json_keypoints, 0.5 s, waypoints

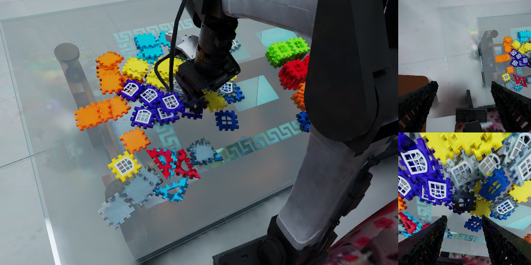R 350 -212 53, -3 0 -100, 36 -93 -1, 63. L 274 272 318, 49 1 -87, -1 -100 -2, 94. Camera 44 -6 543, 39 -30 -87, -34 -93 16
{"right": {"points": [353.3, -211.7, 172.5, 335.0, -173.3, 52.8, 364.5, -250.8, 52.2]}, "left": {"points": [215.6, 271.5, 422.7, 273.2, 215.4, 316.9, 274.8, 329.4, 318.8]}}

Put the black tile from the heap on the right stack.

{"right": {"points": [353.0, -210.5, 134.6, 336.2, -171.2, 14.9, 367.7, -249.1, 14.4]}, "left": {"points": [215.4, 271.4, 422.7, 273.0, 215.2, 317.0, 274.7, 329.2, 318.8]}}
